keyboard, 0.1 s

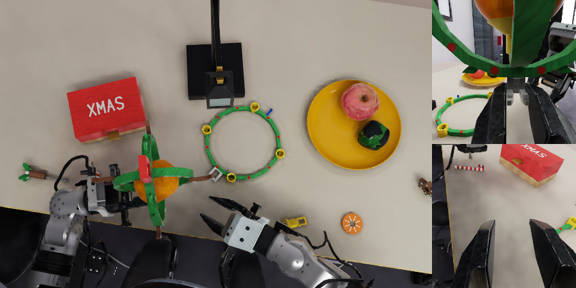R -11 740 62, -83 27 49, 45 -20 87, 30. L -99 697 92, 96 -26 14, 14 -1 -99, 16. Camera 828, 0 97 24, 100 0 0

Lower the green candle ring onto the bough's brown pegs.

R> d5 f5 w2 k1 e4 L> x16
